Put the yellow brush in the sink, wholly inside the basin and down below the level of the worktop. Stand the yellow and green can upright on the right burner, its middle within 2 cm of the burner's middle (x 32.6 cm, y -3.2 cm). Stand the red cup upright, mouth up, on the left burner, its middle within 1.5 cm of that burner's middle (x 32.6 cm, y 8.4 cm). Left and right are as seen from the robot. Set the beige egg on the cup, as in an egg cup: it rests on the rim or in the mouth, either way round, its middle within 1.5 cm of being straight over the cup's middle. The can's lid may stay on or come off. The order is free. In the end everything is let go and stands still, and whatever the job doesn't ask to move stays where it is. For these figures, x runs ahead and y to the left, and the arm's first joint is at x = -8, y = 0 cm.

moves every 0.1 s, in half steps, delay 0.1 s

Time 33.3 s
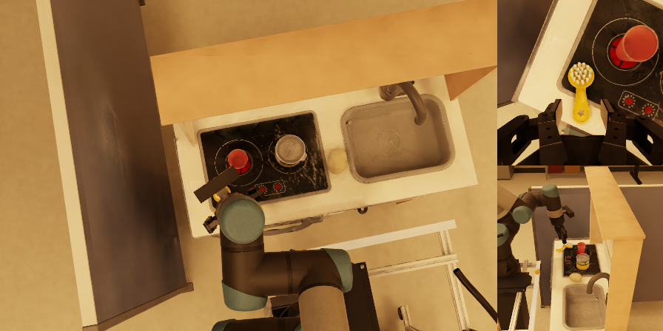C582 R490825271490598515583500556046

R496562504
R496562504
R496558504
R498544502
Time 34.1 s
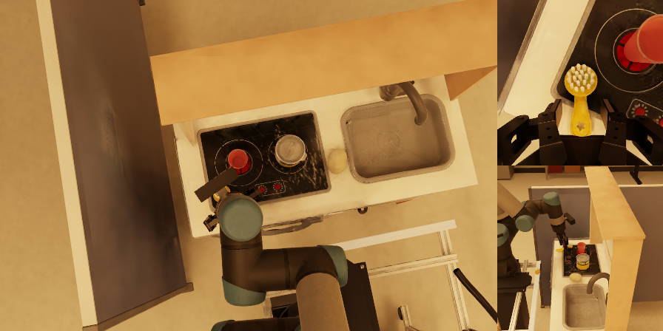C582 R489835272490598515583500556046

R500504498
R500502498500500500461
R500502498500500500476
R500502498500500500483
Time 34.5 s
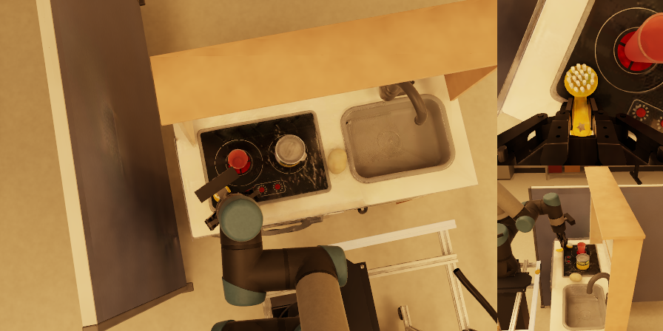C582 R489836272490598515583500556017

R500502498500500500483
R500502498498500500483
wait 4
R500492498
R500482496
R500456496
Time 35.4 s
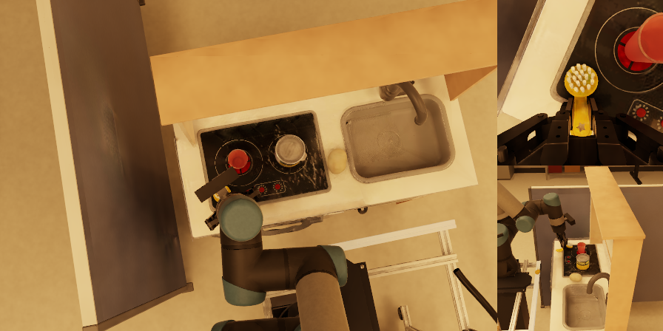C582 R489836272490598515583500556017

R502434496
R502430498
R502432498
R502450500
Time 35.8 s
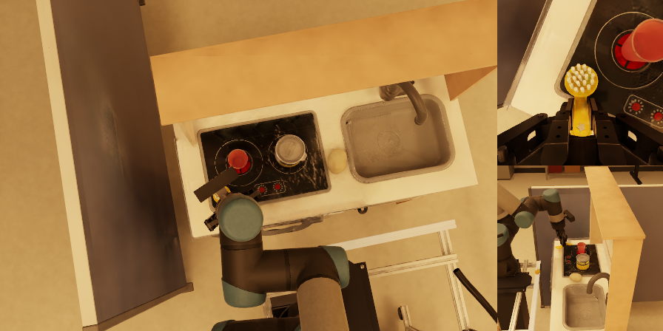C582 R489830271490599514583500556017

R502466502
R502480502
R502488502
R502492502
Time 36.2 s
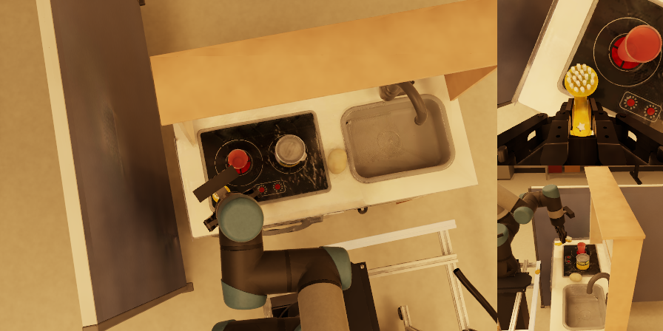C582 R489826271490599514583500556017

R502494502
hold
hold
hold
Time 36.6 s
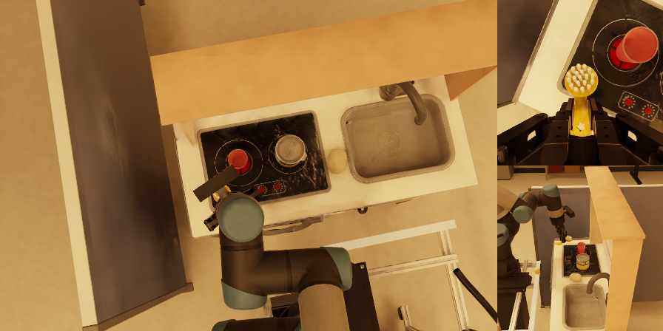C582 R490825271490599514583500556017

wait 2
R506492503
R511480505502502500490
R546468517502508498490
R579458531502514496490
R623458548505520494490
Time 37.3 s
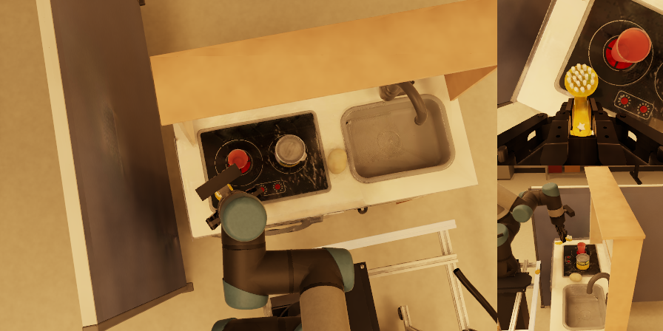C582 R492823272491598515583500555017

R658462562505526493490
R681470573505530491490
R697476577505532489490
R702484579505532489490
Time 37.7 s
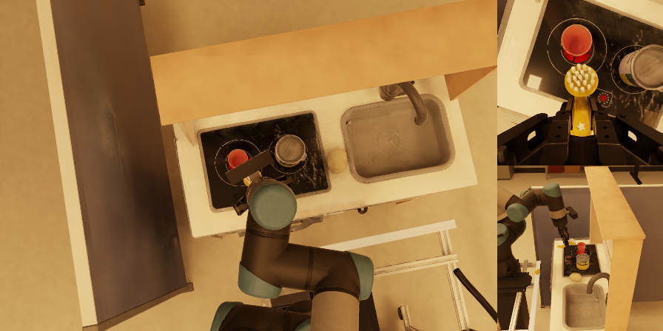C582 R508818279495598518588496547017

R706492580505534489490
R708506582503532488490
R708518582503532488490
R704540580503532488490
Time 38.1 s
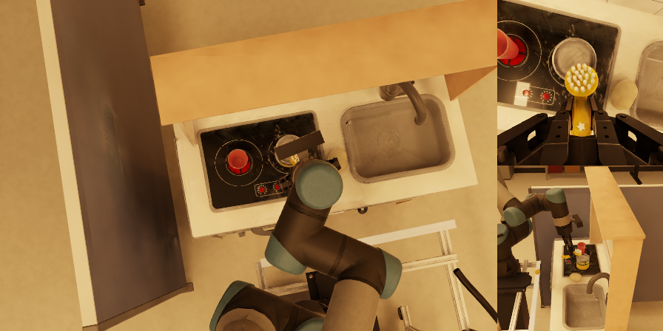C582 R533817289502598520594491534017

R701560577503530488490
R691590572503526490490
R680614567501524490490
R656638558501520492490
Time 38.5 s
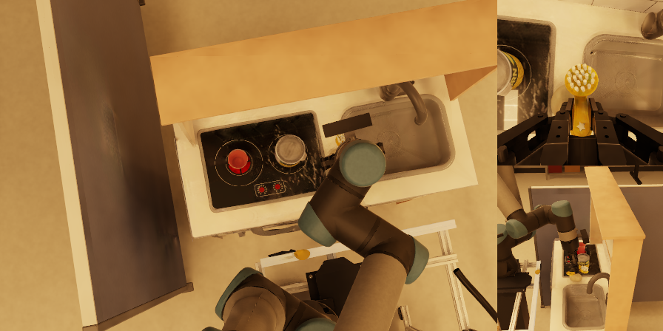C582 R557823299509597521597486522017

R637654550501516494490
R606648538500510496490
R579636527500506498490
R555608516
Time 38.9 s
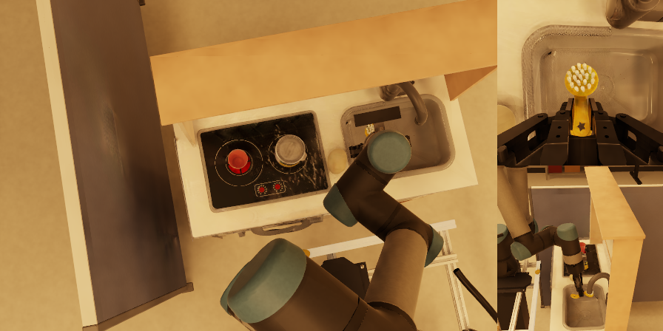C582 R574840306513597520597483515017

R535582510
R521558506
R512540503
R506526503500500500519
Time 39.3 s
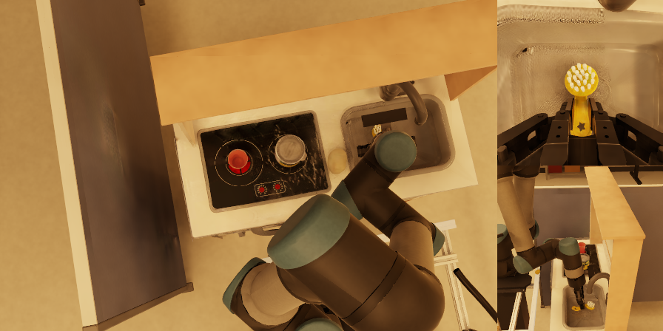C582 R579850307514597520598483514017

R504516500500500500519
R502510500500500500519
R500506500500500500519
R500504500498500500518
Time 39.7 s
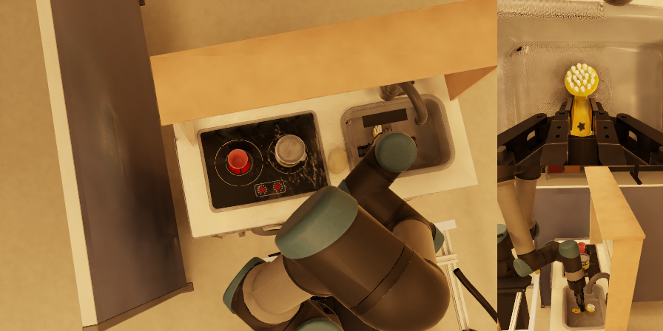C582 R580852307514597521597483514026

hold
hold
hold
hold
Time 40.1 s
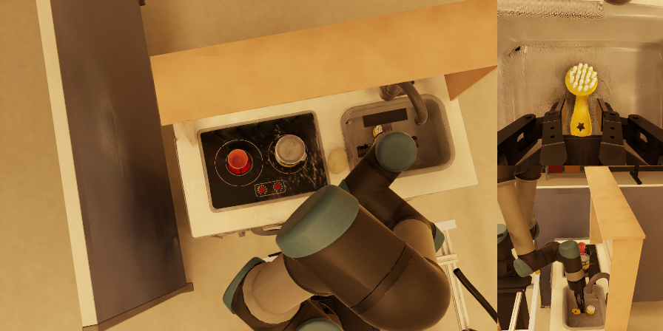C582 R580853308514597520597483514036

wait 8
R496488498
R493478495
R483444490502502502500
R474416485
R456382477506510505532
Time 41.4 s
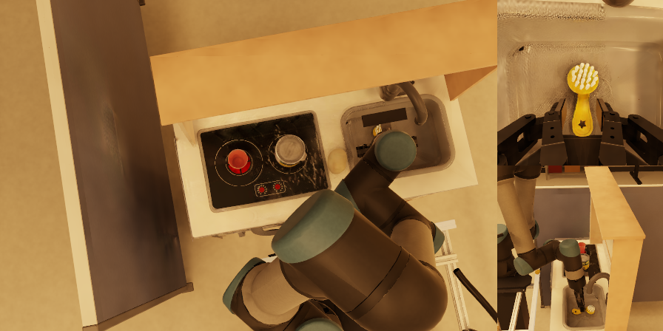C582 R579850307514597520598483514036

R441356471507516507532
R424354463511526513532
R410360458514532516532
R399394454520540520524
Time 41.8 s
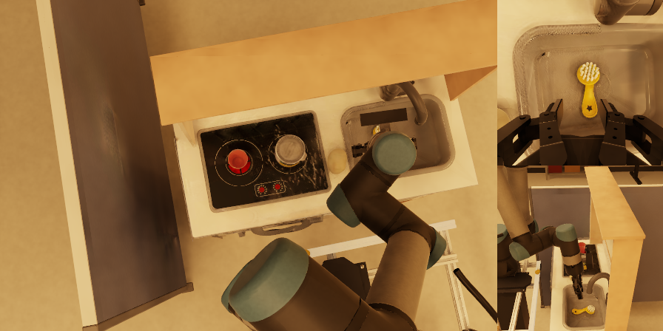C582 R573835304513597521599486508051

R391426451524546523510
R387460451524544521500
R385484453522542519500
R402498459519530514500
